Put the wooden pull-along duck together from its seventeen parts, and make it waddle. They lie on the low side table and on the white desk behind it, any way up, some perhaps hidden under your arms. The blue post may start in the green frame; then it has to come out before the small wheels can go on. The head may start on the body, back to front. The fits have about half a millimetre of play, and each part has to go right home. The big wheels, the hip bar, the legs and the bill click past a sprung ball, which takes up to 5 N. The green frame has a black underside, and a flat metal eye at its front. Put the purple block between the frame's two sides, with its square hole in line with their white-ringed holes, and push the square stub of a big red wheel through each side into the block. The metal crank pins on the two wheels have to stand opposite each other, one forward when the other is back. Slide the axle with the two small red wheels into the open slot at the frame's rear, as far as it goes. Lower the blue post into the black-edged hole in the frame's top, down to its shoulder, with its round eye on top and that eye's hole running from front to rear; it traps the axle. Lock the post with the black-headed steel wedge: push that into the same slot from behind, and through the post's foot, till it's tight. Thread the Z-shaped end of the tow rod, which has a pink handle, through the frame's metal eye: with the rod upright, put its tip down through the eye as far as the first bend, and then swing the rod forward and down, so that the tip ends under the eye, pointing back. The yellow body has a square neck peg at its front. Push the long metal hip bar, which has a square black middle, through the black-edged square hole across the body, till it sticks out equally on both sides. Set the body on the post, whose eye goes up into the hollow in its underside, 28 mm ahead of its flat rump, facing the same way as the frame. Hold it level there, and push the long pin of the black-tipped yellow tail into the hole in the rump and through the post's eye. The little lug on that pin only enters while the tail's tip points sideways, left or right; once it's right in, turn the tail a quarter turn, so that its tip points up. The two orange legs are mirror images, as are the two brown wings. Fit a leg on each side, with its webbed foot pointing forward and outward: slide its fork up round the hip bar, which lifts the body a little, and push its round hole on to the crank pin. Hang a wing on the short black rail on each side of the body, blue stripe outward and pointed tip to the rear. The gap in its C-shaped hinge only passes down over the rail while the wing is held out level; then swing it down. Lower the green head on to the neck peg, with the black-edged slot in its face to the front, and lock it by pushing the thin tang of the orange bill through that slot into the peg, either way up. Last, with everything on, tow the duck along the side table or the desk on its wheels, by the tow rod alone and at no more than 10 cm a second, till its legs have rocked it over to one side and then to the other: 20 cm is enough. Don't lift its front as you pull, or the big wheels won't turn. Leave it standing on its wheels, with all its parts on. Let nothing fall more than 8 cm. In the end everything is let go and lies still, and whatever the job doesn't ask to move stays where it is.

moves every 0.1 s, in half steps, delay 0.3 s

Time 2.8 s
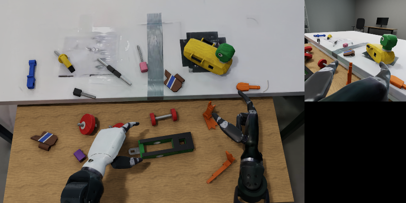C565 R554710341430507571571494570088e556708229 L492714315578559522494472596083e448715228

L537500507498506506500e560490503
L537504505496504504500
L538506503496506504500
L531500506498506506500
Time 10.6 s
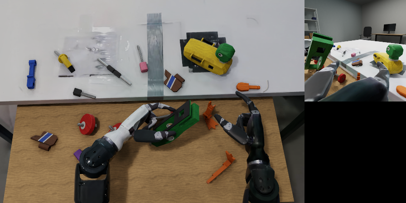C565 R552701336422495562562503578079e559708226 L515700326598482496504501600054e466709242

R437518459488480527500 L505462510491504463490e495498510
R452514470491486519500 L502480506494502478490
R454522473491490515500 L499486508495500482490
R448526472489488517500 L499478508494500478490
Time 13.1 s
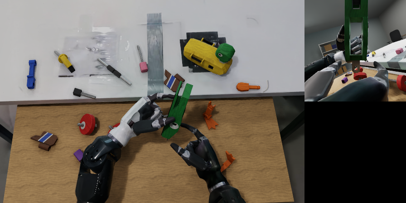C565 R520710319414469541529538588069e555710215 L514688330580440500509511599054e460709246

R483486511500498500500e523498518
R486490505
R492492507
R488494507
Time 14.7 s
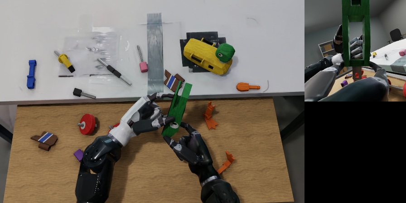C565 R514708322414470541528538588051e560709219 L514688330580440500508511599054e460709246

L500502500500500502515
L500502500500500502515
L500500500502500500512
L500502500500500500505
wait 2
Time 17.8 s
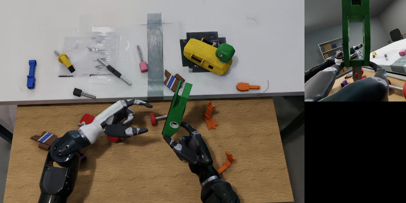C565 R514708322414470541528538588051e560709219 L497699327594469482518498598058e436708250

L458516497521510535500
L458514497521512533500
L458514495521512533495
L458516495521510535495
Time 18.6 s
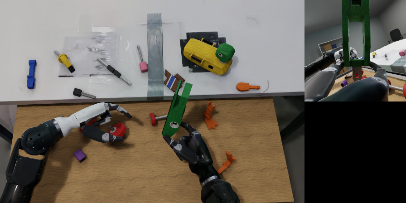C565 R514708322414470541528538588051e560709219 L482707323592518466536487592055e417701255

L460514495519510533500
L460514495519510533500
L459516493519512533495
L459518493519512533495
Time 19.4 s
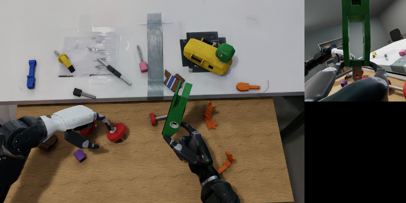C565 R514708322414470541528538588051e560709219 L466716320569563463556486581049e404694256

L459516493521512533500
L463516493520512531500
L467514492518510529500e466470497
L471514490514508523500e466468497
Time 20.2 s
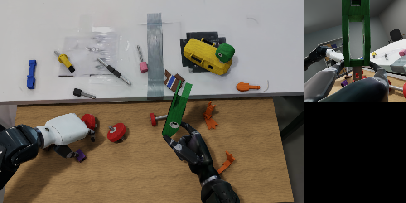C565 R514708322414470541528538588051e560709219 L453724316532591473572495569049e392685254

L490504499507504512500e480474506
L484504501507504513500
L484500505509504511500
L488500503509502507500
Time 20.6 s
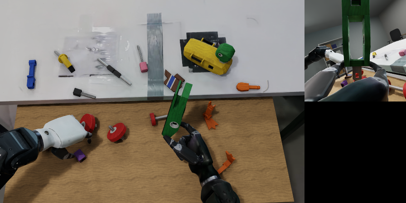C565 R514708322414470541528538588051e560709219 L450725315525594476574498567049e389683253

L494500502506500504500
Le492486505
Le494488506
hold
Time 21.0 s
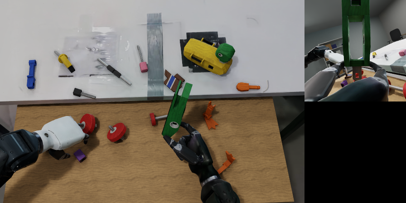C565 R514708322414470541528538588051e560709219 L448726315518596480576500565049e387680254

L503492508
L504492506
L502494504
hold
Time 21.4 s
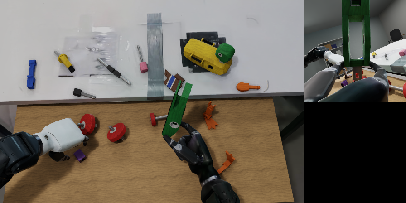C565 R514708322414470541528538588051e560709219 L447727314516597480576501565049e386679254

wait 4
L502516498
L504528496498502500500
L505532492
L505532490
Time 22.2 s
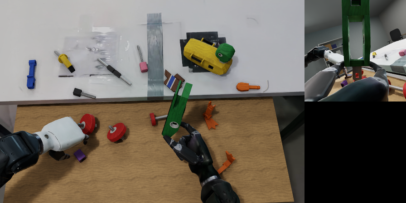C565 R514708322414470541528538588051e560709219 L448726315517597481575499566049e386679254

L505528488e498498500
L503526488e496494502
L499524490
L496512500
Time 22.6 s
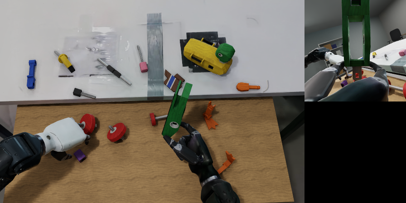C565 R514708322414470541528538588051e560709219 L449729315518597482576498565049e387680254

L498512500
L502516498
L502514496e498494504
L502510496e496492506
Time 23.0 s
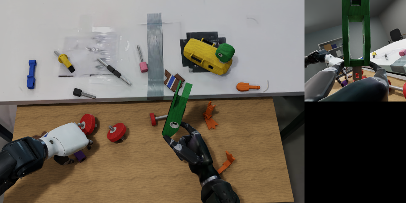C565 R514708322414470541528538588051e560709219 L449733313518596480576499565049e387680253

L500506496
L496500502500498502460
L498500502500500500460
L498500500500500500479
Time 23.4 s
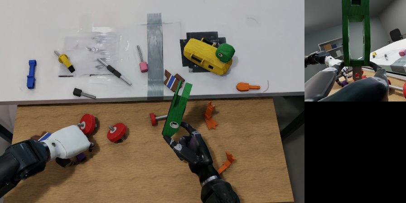C565 R514708322414470541528538588051e560709219 L450735312517596480577500564049e387680254

L500500500500500500482
L500502500500500500482
L500502498500500500482
hold
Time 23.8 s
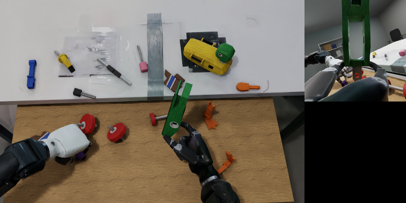C565 R514708322414470541528538588051e560709219 L449735313517597480576500565023e387679254

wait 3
L502480500
L502458500
L500430502
L497410508
L497436510
L497470510
L498494502
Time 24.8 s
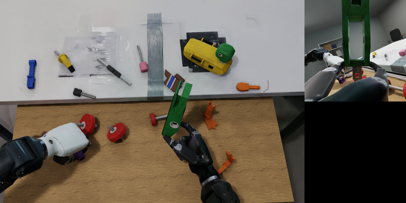C565 R514708322414470541528538588051e560709219 L449727312518596478576501565023e385677255

hold
hold
hold
hold
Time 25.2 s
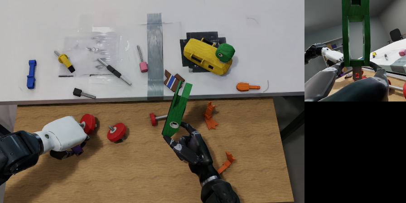C565 R514708322414470541528538588051e560709220 L449721313518597481576499565023e384674256

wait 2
R505504510501506484490 L520490500512506505490
R509508517502510470490 L540482499527512510490
R514508521503512464490 L558472498535516509490
R514508521505510463490e534492523 L566470497537516507490
R515510519505512463490e538490527 L564470499537516507490
R515510519507510461490 L564472497535516507490
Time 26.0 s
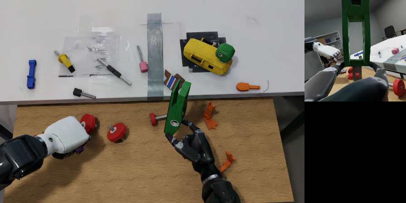C565 R517709325413481546538534586051e561709220 L452719314511599492578497563023e385675257

R515508519507510463490 L564472495533516510490
R518508521507510463490 L564470495535516509490
R519506519507510463490e524490526 L566470497535518507490
R521502518509510463490e526490528 L564472497533516508490
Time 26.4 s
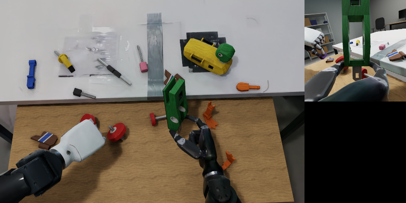C565 R521712328416502553553520583051e566707224 L461714315503599517584489553023e390679258

R521498518511510461490 L562472497535516509490
R519494519511510463490 L564474497535516509490
R517494517511508465490 L564476495533518510490
R517492517513508465490 L562476497533516510490
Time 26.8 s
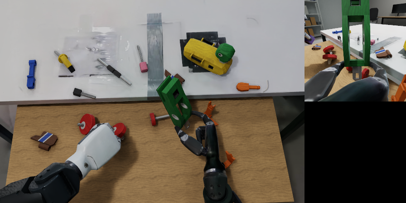C565 R525713332423519561562501578051e569706228 L471708316498591541589484542023e396684261

R517490517515510465490 L560474497535516509490e542528505
R515488515515510463490 L562476497535516511490
R511486513513508465490e422522474 L560478497533516512490
R509490509510510475490e434516481 L560480497533516512490
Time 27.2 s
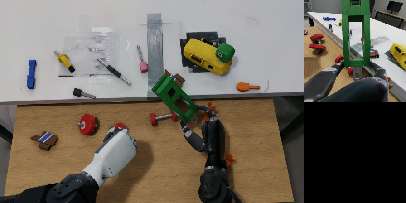C565 R529712335434531568564478573051e569705231 L481703316495578562594482529023e403689262

R506490506512510475490 L558476500535516511490
R502486506516508471490 L558476500535516511490
R498482506517506467490 L558478502535516511490
R494478506519502466490e476502500 L558478502535514511490
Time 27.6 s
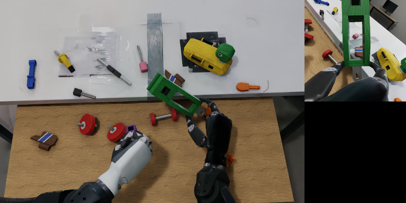C565 R532708338447538575559454566051e561708229 L491698316496560580597484516023e410692264

R490476507521502466490e470504498 L538486501521510508490
R490482505518504473490 L520494498506506504490
R482482501518502473490 L506496500
R480478500522500468490 L504498500
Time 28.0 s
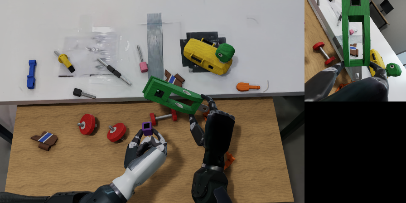C565 R533704339459539583547432556051e559708230 L500694317500540592599489505023e415693266

R474476498524498468490e474502500 L504498500e503490512
R472480498524498468490e468504498 Le501490514
R471488494520498474490 L500496502
R467488492522496472490
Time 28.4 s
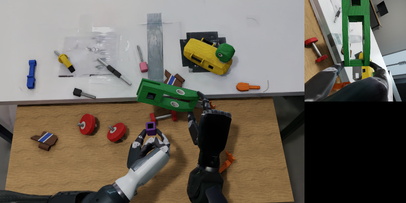C565 R530699339469535588531416544051e557708231 L502693317501539592599490503023e416693267

R463490489524496470490e480500502
R455490487524492470490e472500502
R461502489520494476490
R465510489517496481490
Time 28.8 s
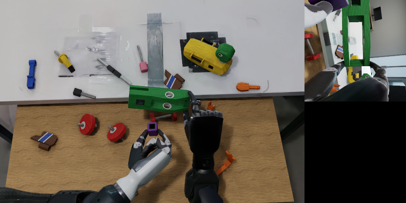C565 R524696337474526593511405530051e554708231 L502693317502538592600491502023e416692268

R469512490513496485490
R475506494507496489490
R486500499504498496490e478500498 L499502508
R494498500e475502494 L497502512
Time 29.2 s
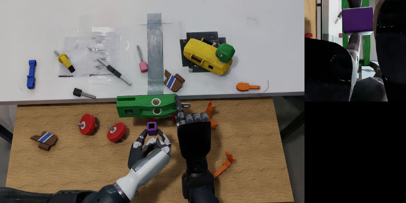C565 R518696335474518595494402517051e551708232 L502693317502538592600490502023e416692269

L497500516
L499498510
L501498512
L501500514
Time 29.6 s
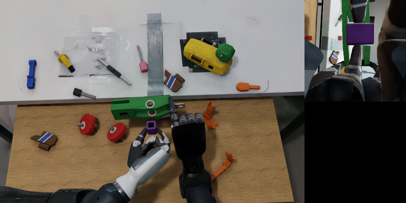C565 R515696335473516595490401514051e549708232 L502694318501539592600491503023e416691269

L501500516
L501498510
hold
hold
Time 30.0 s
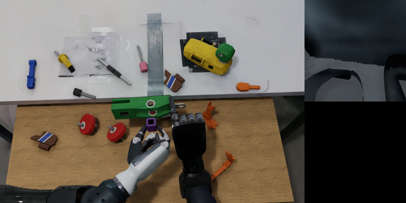C565 R515696335474516595491401514051e548708232 L501694320501539592600491502023e415690270

hold
hold
hold
L498504504500498498490
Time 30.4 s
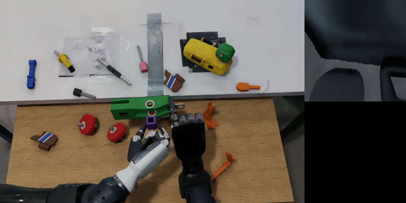C565 R515696335473516595491401514051e548708232 L501694321501539592600491502023e415690270

L499508508
L499512510498500496490
L499510510
L496506506
L498506502
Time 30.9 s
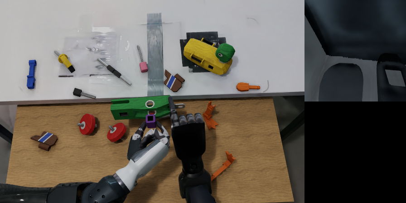C565 R515696335473516595491401514051e548708232 L501694322501538592599490503023e415690270

hold
hold
hold
hold
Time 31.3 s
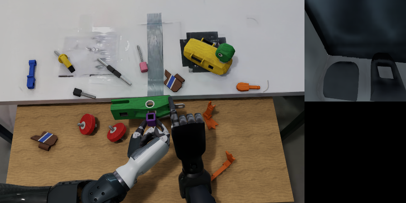C565 R515696335473516595491401514051e548708232 L501695324502539592599489502023e415690270

L500500498490500499490
L500498498480502500490
L500490500476504500490
L498486504478504500490
L497486512490500499490
L497490516
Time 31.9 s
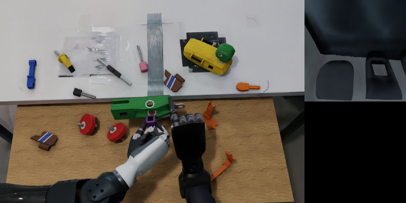C565 R515696335473516595491401514051e548708232 L501697323503549587599488503023e415689271

L499496512
L499498510
L500494506
L498492504
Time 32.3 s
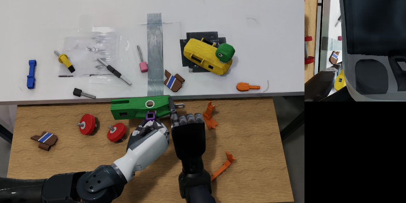C565 R515696335473516595491401514051e548708232 L501695324505555583599487503023e414687273

L498492502
L500494502504500502490
L500500502514500503490
L502504502524498502490
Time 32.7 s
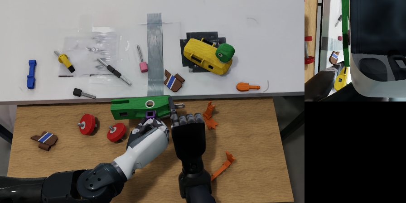C565 R515696335473516595491401514051e548708232 L501695325505556583599487503023e414686273

L502506502524498500490
L502510504522496500490
L502510506512498501490
L502510506
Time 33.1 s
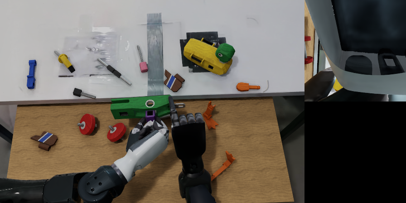C565 R515695335473515595491401513051e548708232 L501695326503546589599489502023e414687272

L502504504
hold
hold
hold
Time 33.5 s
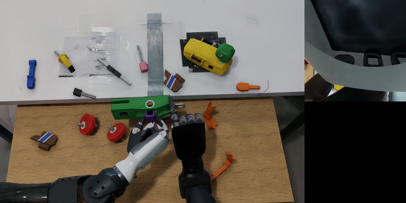C565 R515696335473516595491401514051e548708232 L501696327502539592599489502023e415689271

L502500506
L503500510
L501500514
L501500516
L501498510
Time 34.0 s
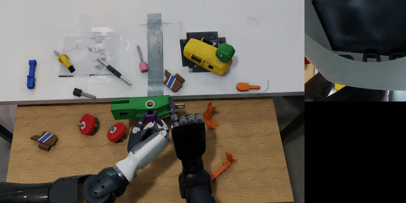C565 R515696335473516595491401514051e548708232 L501696327502539592599489502023e415689271

L502498504
hold
hold
hold
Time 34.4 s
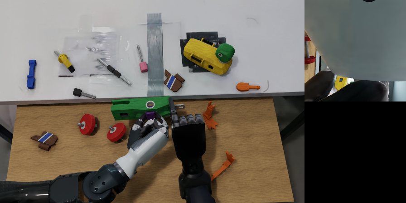C565 R515696334474516595491401514051e548708232 L501697329502539592599489503023e416689271

hold
L501498508
L501500512
L501500512
L500500506
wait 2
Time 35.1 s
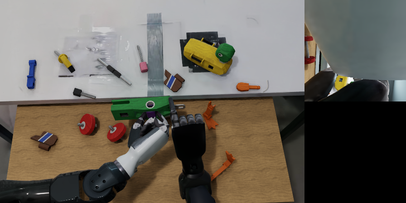C565 R515696334474516595491401514051e548708232 L501697331502539592599489502023e416689272

hold
L500500500498498498517
L500500500498498498517
L500500500500500500513
L498502500500500500505
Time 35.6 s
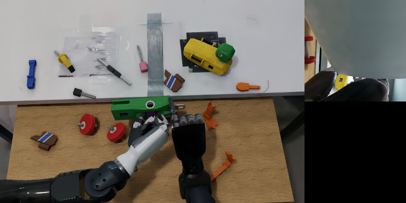C565 R515696334473516595491401514051e548708232 L501697331502539592599489503023e416689272

hold
hold
hold
L496494480
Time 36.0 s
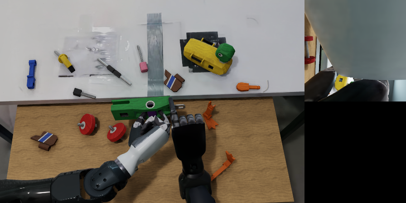C565 R515696334473516595491401514051e548708232 L502697331502539592599488503029e416689272

L493486458500500502500
L471478456496502498500
L445478468492504495500
L443484484494500494500
L435488493494500494500
L429494493489504491500
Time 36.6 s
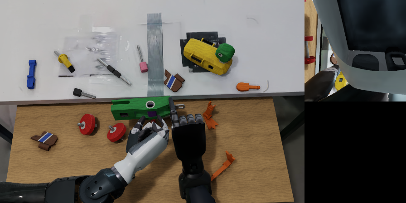C565 R515696334473516595491401514051e548708232 L499693325504540591599485502030e413688270

Re488500497 L415492496487504489500
Re488500495 L438496501494500494500
L438506501491500493500e448490456
L436518499485504485500e445492442
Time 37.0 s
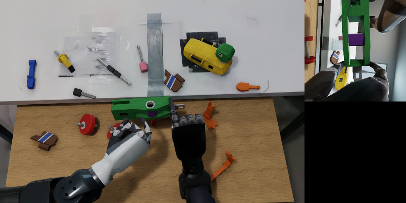C565 R515696334473516595490401514051e548708232 L488690323510546588598479500030e401684266

L418524502483502485500
L418540506479502486500
L422550508479504482500e459496437
L440544509485500487500e478514444
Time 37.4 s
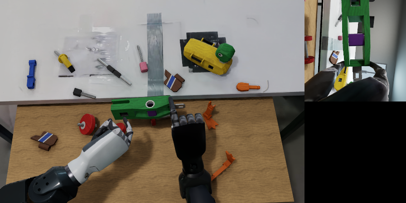C565 R515696335473516595491401514051e547708232 L478690322518551584595470498030e391680259

L454560506481500487500
L470576502477506482500
L473568508481504485500e510530469
L485570511483502489500e524542476
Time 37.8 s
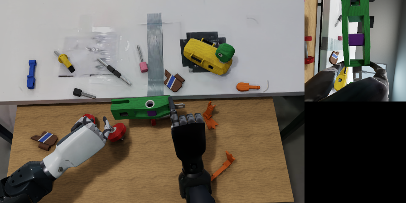C565 R515696335473516595491401514051e546708232 L466696324528557577590457499030e384679250

L503576508483504485500
L511582507481506483500
L519580511483504487500
L531576514487504489500
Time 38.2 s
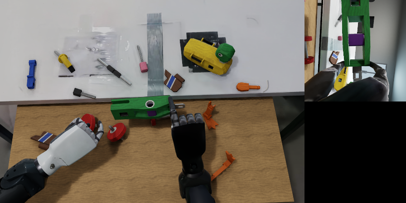C565 R515696335473516595491401514051e546708232 L462708326537562569586448501030e386684246

L543574513489506489500e563548513
L533544510493504492500e545534507
R520480500 L518516505
R538464499 L508500499
